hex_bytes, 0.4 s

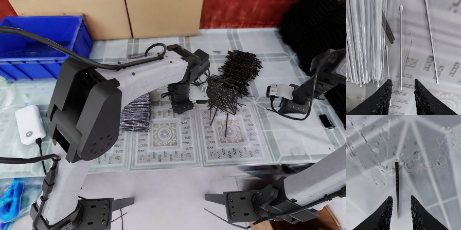R 438 522 288, 2 100 4, 38 -4 92, 27. L 33 519 285, 2 100 3, 26 2 -97, 32. Camera 549, 1 90 44, 100 -2 0

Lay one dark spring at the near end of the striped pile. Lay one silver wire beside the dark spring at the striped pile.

7FF7FE8057F8800801B958087FB809800800800A8E
